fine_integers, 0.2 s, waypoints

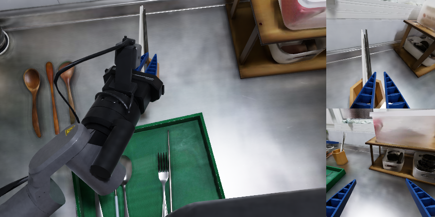R 246 -409 204, 90 37 -25, 38 -93 -1, 101. L 479 17 168, 83 -43 -36, -40 -90 16, 15. Camera 140 28 841, 31 -4 -95, -12 -99 0
24617,-40924,20357,-22659,-4389,-17576,10100,47888,1697,16762,22980,-3625,15179,1485

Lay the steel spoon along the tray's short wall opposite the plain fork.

24617,-40924,20357,-22659,-4389,-17576,10100,45747,163,15105,23613,-3031,13292,1412
